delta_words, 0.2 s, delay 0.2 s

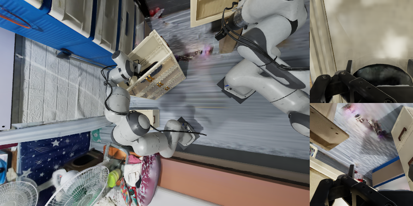R 113 689 431, -31 89 34, -72 1 -69, 88. L -486 867 274, 0 98 -18, -45 16 88, 86. Camera 1372, -39 92 5, 92 39 0

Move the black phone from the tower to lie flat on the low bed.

L left 1 down 2 near 1 tipleft 1 close 1
